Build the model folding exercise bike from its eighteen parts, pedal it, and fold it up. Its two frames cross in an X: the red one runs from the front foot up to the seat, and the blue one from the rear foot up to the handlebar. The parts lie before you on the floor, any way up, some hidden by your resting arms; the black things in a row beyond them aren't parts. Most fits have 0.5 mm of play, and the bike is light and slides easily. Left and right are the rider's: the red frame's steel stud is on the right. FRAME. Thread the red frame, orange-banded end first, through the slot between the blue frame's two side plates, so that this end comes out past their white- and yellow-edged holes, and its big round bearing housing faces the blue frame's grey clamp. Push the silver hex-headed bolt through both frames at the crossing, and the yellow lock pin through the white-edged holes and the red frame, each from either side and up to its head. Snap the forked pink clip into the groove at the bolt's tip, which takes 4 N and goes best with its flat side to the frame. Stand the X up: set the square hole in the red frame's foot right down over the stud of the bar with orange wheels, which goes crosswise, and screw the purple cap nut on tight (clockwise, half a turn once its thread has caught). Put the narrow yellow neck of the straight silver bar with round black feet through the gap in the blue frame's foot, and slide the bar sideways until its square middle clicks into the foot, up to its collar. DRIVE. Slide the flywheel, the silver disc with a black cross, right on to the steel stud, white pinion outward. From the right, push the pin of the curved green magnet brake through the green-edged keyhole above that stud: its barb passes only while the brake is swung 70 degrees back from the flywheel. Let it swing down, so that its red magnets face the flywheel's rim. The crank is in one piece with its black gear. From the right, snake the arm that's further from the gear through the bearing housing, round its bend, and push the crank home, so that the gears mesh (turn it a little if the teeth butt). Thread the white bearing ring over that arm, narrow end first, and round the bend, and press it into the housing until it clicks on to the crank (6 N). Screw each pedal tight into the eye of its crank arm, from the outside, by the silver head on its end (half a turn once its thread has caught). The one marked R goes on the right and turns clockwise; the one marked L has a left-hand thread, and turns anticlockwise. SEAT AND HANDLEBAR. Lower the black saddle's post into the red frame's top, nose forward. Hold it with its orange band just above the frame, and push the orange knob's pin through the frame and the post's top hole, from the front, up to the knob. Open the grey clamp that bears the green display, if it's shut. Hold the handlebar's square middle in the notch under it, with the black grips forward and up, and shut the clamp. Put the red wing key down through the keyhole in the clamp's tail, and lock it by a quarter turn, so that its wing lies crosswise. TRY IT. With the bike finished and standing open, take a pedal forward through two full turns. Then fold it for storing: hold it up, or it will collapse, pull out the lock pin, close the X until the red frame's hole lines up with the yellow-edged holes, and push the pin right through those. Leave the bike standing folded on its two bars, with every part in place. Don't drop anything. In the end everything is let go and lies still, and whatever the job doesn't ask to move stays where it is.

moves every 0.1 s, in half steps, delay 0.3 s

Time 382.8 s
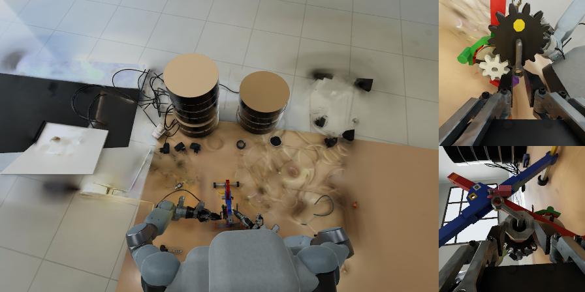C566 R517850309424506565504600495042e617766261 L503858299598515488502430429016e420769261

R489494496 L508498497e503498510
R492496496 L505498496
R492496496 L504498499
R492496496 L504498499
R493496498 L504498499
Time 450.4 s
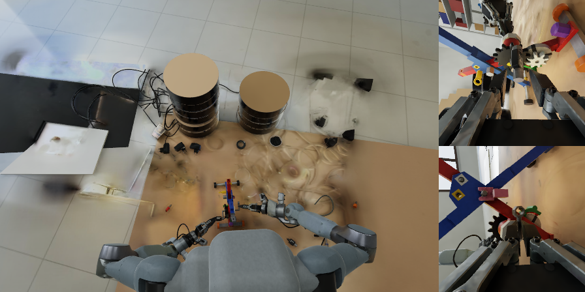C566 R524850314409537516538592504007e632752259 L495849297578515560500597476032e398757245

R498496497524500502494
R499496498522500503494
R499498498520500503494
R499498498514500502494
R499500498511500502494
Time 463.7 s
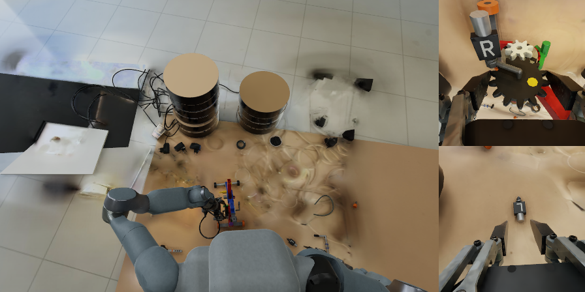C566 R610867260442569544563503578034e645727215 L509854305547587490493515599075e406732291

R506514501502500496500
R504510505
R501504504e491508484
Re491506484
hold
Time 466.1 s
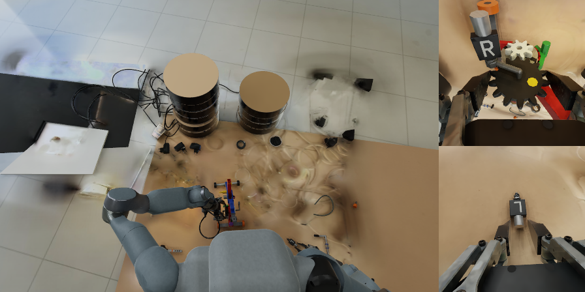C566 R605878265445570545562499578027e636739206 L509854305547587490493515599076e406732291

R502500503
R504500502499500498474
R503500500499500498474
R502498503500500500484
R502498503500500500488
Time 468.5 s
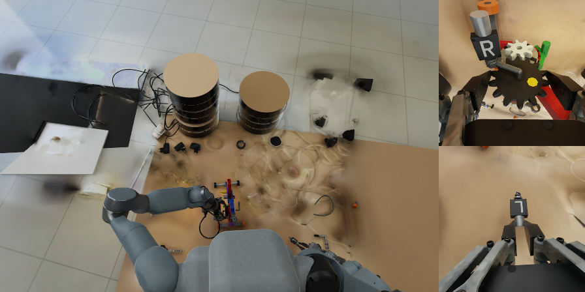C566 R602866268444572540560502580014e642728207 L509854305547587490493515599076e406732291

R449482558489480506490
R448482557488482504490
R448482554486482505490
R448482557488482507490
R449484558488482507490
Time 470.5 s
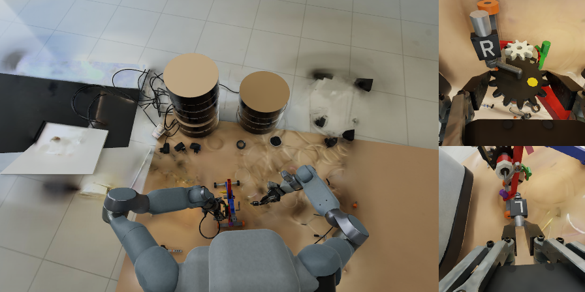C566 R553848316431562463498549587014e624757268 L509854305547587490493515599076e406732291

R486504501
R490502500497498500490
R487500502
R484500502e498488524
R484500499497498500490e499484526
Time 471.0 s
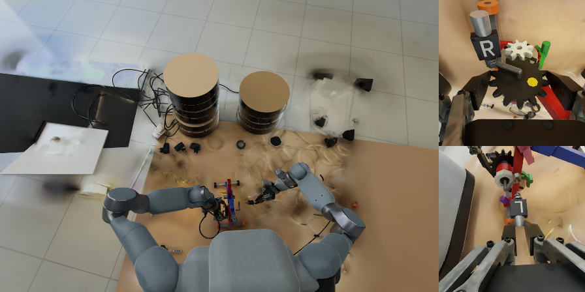C566 R546848318431561460495551586014e622756274 L509854305547587490493515599076e406732291

R496504498
hold
hold
hold
hold
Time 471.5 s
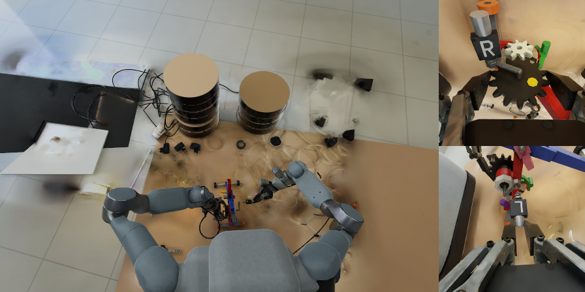C566 R544847318432560459494552585014e621754278 L509854305547587490493515599076e406732291

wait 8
R494500499500498500490
R489500498
R488500497501496502490
R488502497e498490517
R486500498501496502490e500486520
R495502496
R494502499
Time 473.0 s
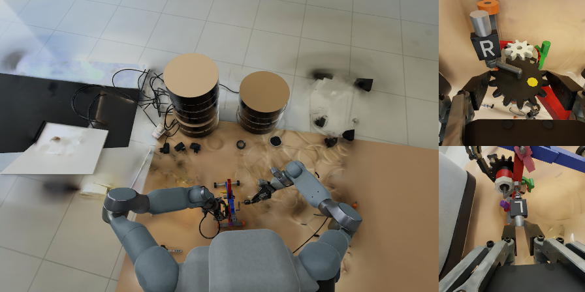C566 R541848318432559458493552585014e620755279 L509854305547587490493515599076e406732291

R497502500
hold
hold
hold
hold
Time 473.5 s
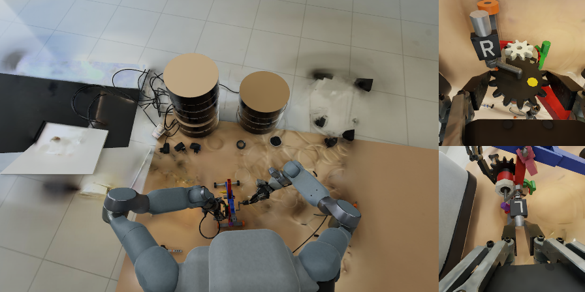C566 R539848318432559457492552585014e620753281 L509854305547587490493515599076e406732291

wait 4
R497500500
R497500500501502502490
R496500501
R496500498
R496500501e502486516
R496500501e503484518
R500500500
R499498498
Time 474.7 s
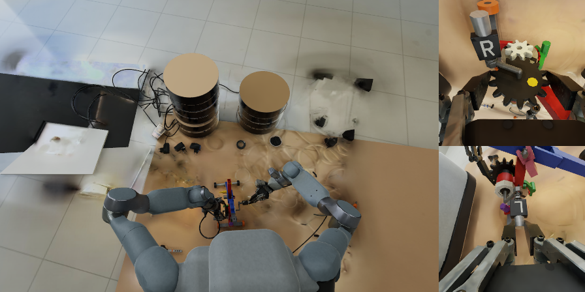C566 R538848318431559458492551585014e620753281 L509854305547587490493515599076e406732291

hold
hold
hold
hold
R499500498500500503490
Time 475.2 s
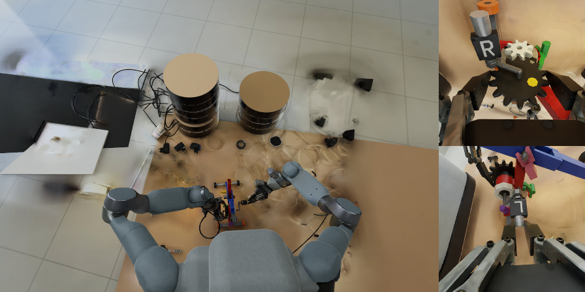C566 R537848318431559458492551586014e621751282 L509854305547587490493515599076e406732291

R497500500500502503490
R497500500517502502490
R498500501532502503490
R496498498541500504490
R497498500541500504490
R496496498540500503490
R497496500540500503490
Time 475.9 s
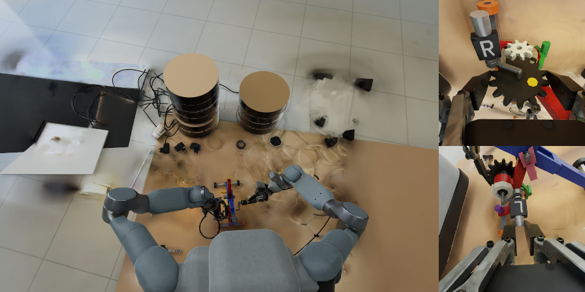C566 R537849318430564468492537592014e626749277 L509854305547588490493515599076e406732291

R496496498540500503490
R497498500538500504490
R497498500538500504490
R497498500540502503490
R497498500541502504490
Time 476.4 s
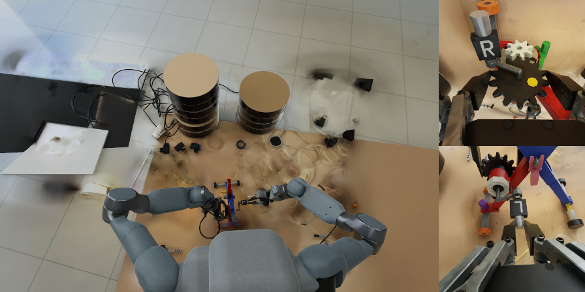C566 R537849318428569493491501600014e636744266 L509854305547588490493515599076e406732291

R496498498538500504490
R498498497538502504490
R499498498538502504490
R498498497538502504490
R497498500540500503490
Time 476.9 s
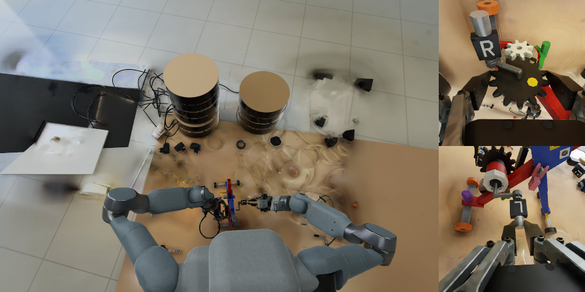C566 R537848319426565519492465593014e641741257 L509854305547588490493515599076e406732291

R499500498538500504490
R499500498538502504490
R497500500538502504490
R497500500538502504490
R498500501538502504490
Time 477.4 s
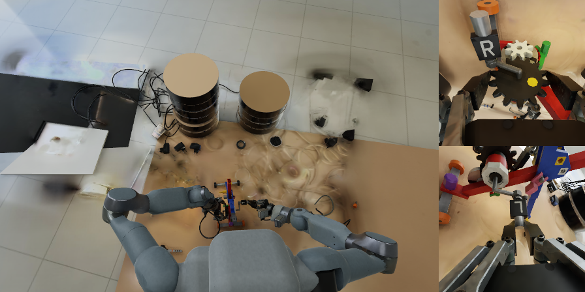C566 R537848319425552541494433574014e641742251 L510854305547587490493515599076e406732291

R498500501538502504490
R498500501538500504490
R498500501540500503490
R498502501540502503490e461548482
R498502501538502504490e457550482
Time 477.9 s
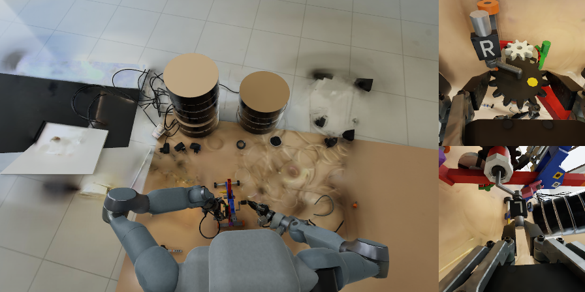C566 R536847319424532557496411546014e637749246 L510854305547587490493515599076e406732291

R500500503538502504490
R500500503540502503490
R500500503541502504490
R500500503541500504490
R498500504540500503490
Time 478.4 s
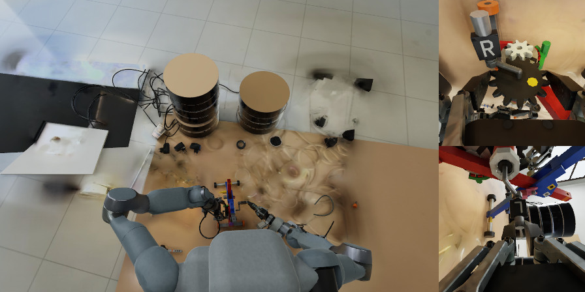C566 R536847319424509565498401511014e626761244 L509854305547587490493515599076e406732291

R499500506541500502490
R499500506523500500490
R499502506507500500490
hold
hold
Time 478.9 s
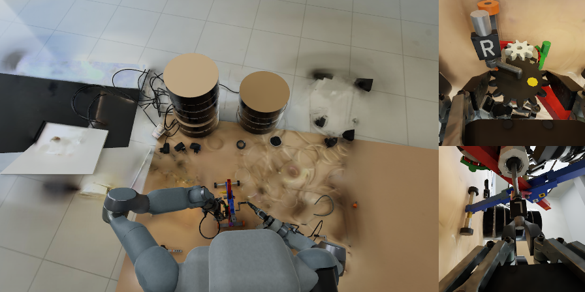C566 R536847319424484563501403477014e610773246 L509854305547587490493515599076e406732291

hold
hold
R498500501
R497498500
R497500500500500500517
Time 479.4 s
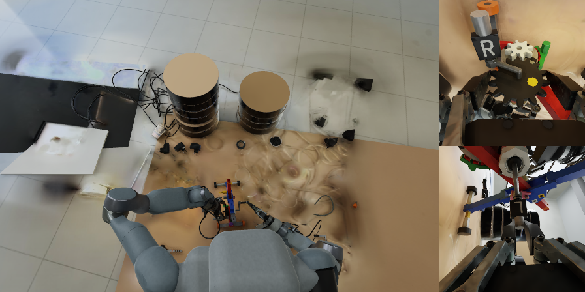C566 R536847319424483563502403475014e608774247 L509854305547587490493515599076e406732291

R499500498498500501517
R499500498498500501514
R500500500500500500505
hold
hold
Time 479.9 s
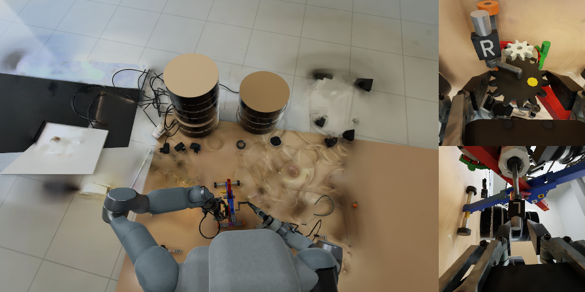C566 R536846319424482563502403475027e609774247 L509854305547588490493515599076e406732291

hold
R503504500482500503500
R501506502466498505500
R499500496463498508500
R494498492463498510500
R492498489462498509500
R496500491462498506500
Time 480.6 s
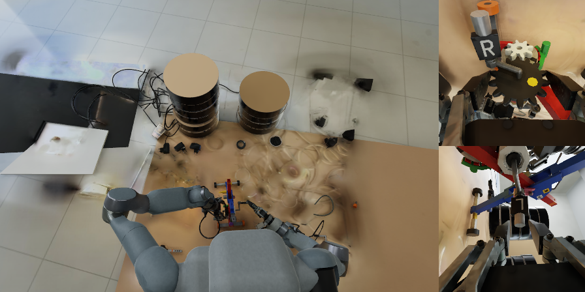C566 R536848321425491565504401490029e614771246 L509854305547587490493515599076e406732291

R494498492462500506500e540468480
R495496494462500506500e538468481
R496492495462498503500
R498494497463496500500
R495490496464496499500
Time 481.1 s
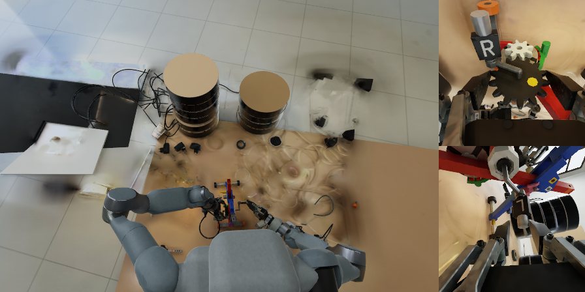C566 R535849320425510565509404526029e625762243 L509854305547587490493515599076e406732291

R495490496463496498500
R496488498463496498500
R494488499463496498500
R494490499463494498500
R496490501464494499500
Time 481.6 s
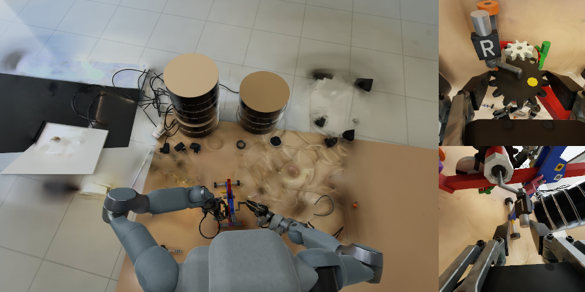C566 R536850319424534556507419558029e634753243 L509854305547587490493515599076e406732291

R498490504464494499500
R497492502464494499500
R498492504466494498500
R500494503465494496500
R504494505465494496500
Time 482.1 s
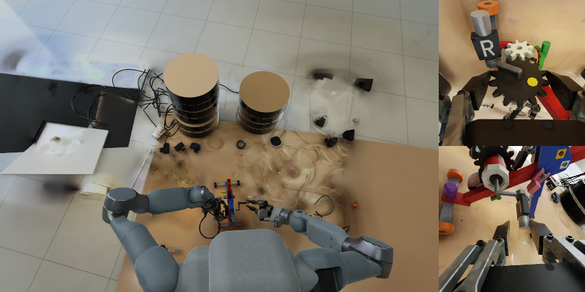C566 R535850318423552537502445583029e639746248 L509854305547587490493515599076e406732291

R502494506463494498500
R503500508480496497500
R502500509e494508499
R504504499500500500471e498506491
R503502498498502501471
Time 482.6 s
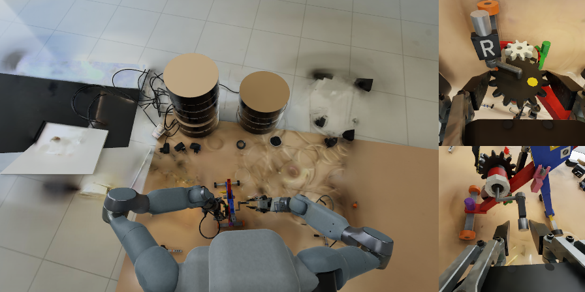C566 R535849318423562514497474596030e639744255 L509854305547587490493515599075e406732291

R502502496498500501481
R502502496500500500488
R500502497500500500488
R502502496499500498488
R502502496
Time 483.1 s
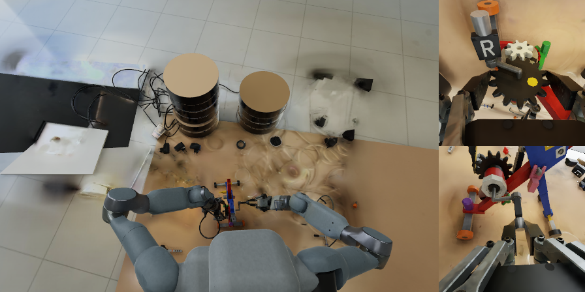C566 R535849319423562514497474597014e638745255 L509854305547587490493515599075e406732291

hold
hold
hold
R502494499500502487490
R502488499502504473490
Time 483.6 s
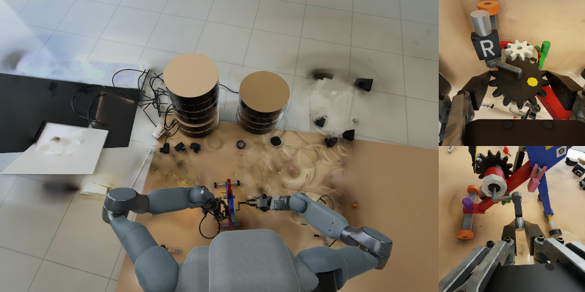C566 R535849319423562514497474597014e639745254 L509854305547588490493515599075e406732291

R497486500520502483490
R496490501536500498490
R498498497538500504490
R496498495538500504490
R498498497538500504490
R498498497538500504490
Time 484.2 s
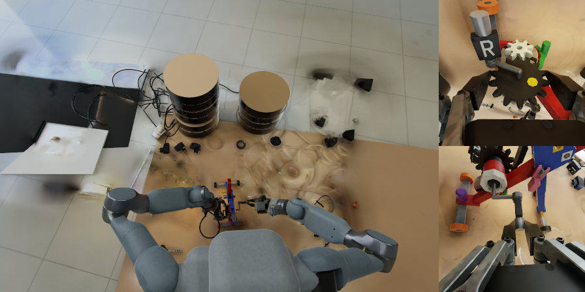C566 R535848319431567527495459591014e641742251 L510854305548587490493515599076e406732291

R498498497539500506490
R498500497539502506490
R499500498538502504490
R499500498538500504490
R497500500538500504490
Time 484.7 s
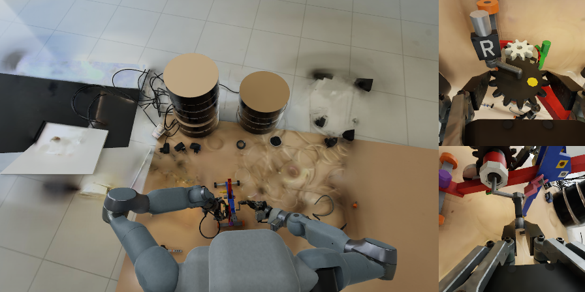C566 R535848319429551549496428570014e640744245 L510854305548587490493515599076e406732291

R498500501538502504490e469542476
R498500501539502506490e463546478
R501498502539502506490
R501500502538502504490
R501500502540502503490
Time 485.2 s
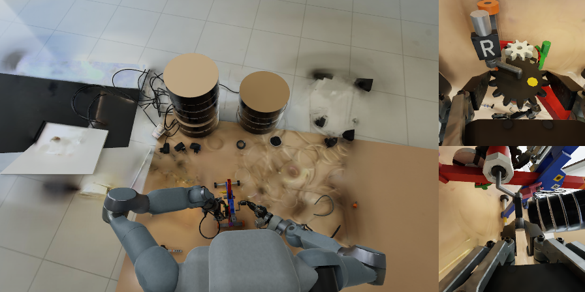C566 R535847319428529563498408540014e634753241 L509854304547587490493515599076e406732291

R501500502541500504490
R501500502541500504490
R501500502540500503490
R500500503540500503490
R500502503524500502490
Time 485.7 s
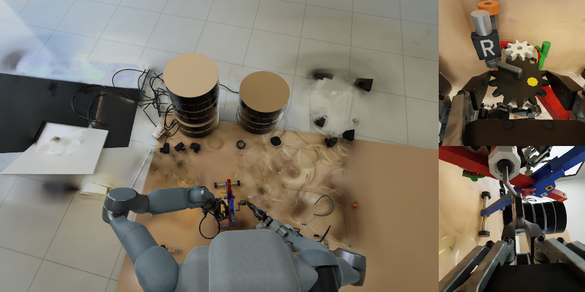C566 R535846319428502569501400504015e622765239 L510854304547587490493515599075e406732291

R500502503507500500490
hold
hold
hold
hold
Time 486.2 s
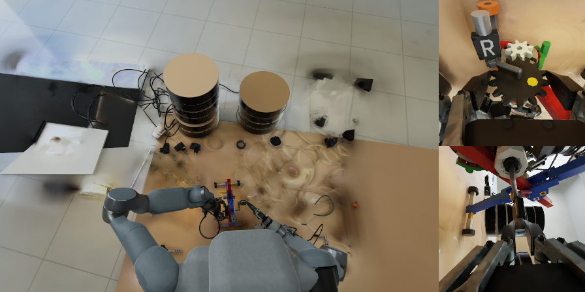C566 R535846319428486568503402483015e611773242 L509854305547588490493515599075e406732291

R497498500
R497498500501500502521
R497498500501500502521
R498500501500500500517
R500502500499500498505
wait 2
R502504499
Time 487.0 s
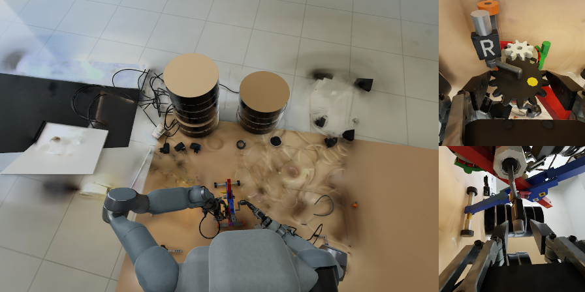C566 R534846320428486568503402482034e611773242 L509854305547587490493515599075e406732291

R503504498 L498500501
R503502498 L498502501
L498502501501500502514
L498502501501500502512
L498502501501500502509
L494506499
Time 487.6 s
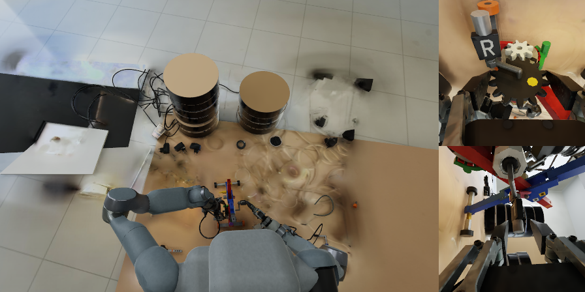C566 R534846320428486568503402482034e611773242 L509854305547587490493515599076e406732291

L493506498
L493506498
L492506499
L481484502
L468462504
L462452506
Re493504490 L465452506
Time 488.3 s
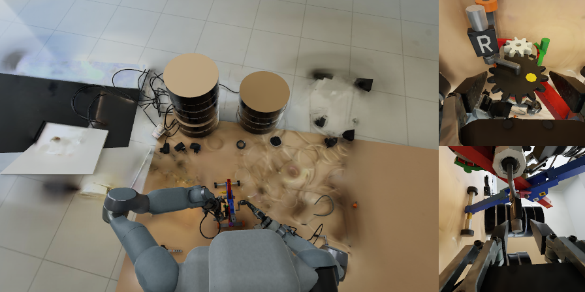C566 R534846319428486568502402482034e611773242 L510853305548587490493515599086e405731291

Re492506489 L460476493492486503488
R501500504 L454502482485470504488
R497500502 L448516471484464505491
L449518468484464505500
L450514470482466503500
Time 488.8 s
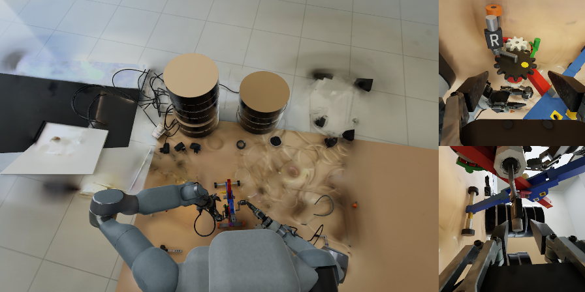C566 R535846319428486568502402482034e611773241 L502843306548587491486518597080e397724286

L449516468481466504500e474490465
L448516471482464506500e475488466
L447516470484466505500
L449516468484466505500
L449516468484464505500
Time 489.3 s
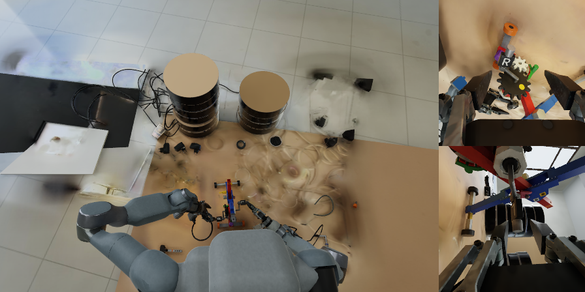C566 R534846319428486568502402483034e610773240 L492845300549587494455532584074e389724275

Re493504490 L452514469484466505500
Re493504490 L449516468481466504500
R504500502 L450514470482466503500
L448516471484464505500
L449516468482464506500
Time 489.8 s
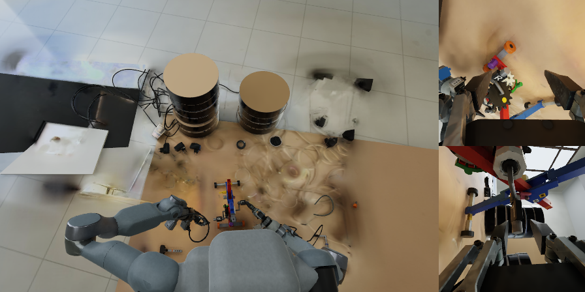C566 R534846319428486568503402482034e610773240 L481847294548587496431541559074e383722264

L450514467482466506500
L449514468484466505500
L450514467482466503500
L449516466482466503500
L447516470484466505500
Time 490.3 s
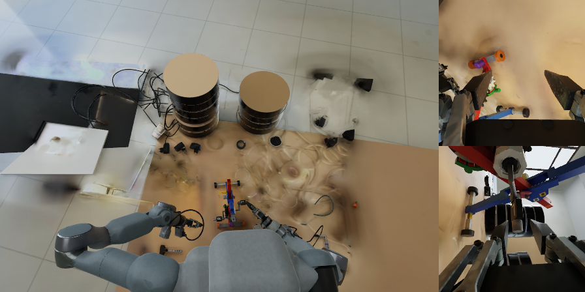C566 R534846319428486568502402482034e610773239 L470849289547588499415546527074e380718255

L443516468482466506500
Re493504490 L446516468482466506500
Re493504490 L446516468482464506500
L448514467481464504500
L445516466481466504500
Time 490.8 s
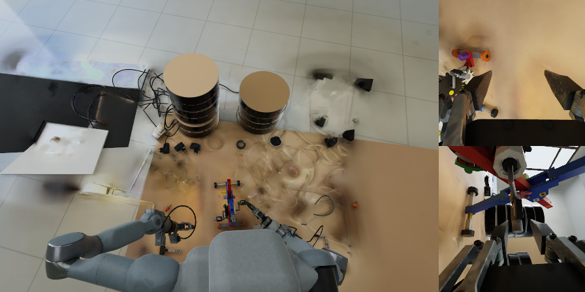C566 R534846319428486568502402483034e610773239 L459851283546589501411546492074e377714248

L445516466484466505500
L445516466482466506500
L447516462481466504500
L446514465482466506500
L444514462482466506500
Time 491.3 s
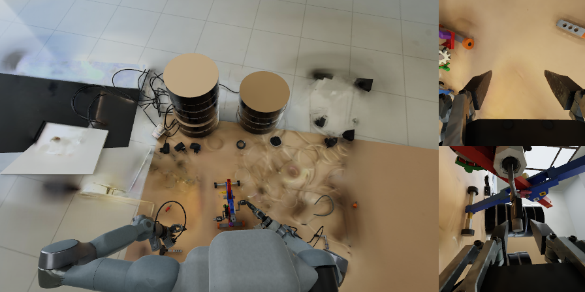C566 R534846319428486568502402482034e609774238 L448854278544590502419540457074e376711243

L447514462482466503500
L445516464481466504500
L445516464481466504500
Re491504492 L446514465482466506500
Re491504492 L444514462482466506500
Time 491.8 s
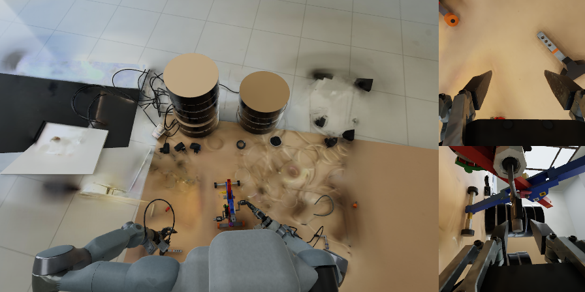C566 R534846319428486568502402482034e609774238 L437856272541591502437530428074e375707239

R505500504 L447512462482466503500
L446512461481466504500
L446514461481466504500
L448514464481466504500
L448512464484470505500
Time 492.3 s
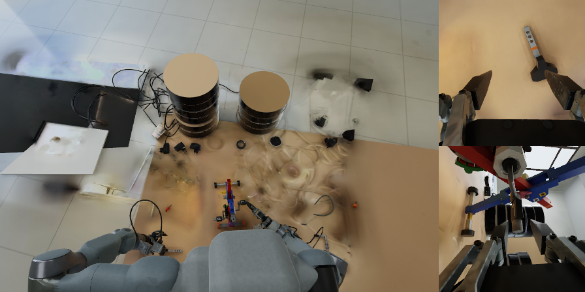C566 R534846319428486568502402483034e609774236 L426858266539592501464516408074e375705236

L462508473488482504500
L480516477492490503500
L492524483496494501500
L497526482496496501500
L496522485
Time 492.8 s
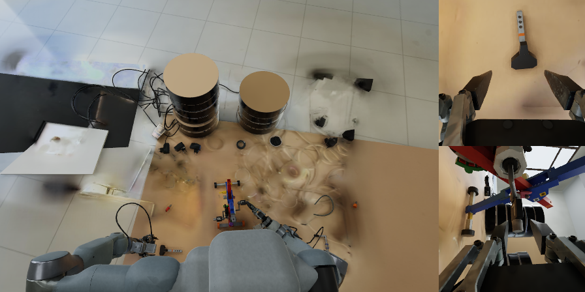C566 R534846319428486568502402483034e609774236 L416861261536593499488504401074e374704236

L496518485496498501500
L496518485496496501500
Re492504493 L496518485
Re491504492 L496518485496498501500
L495512486
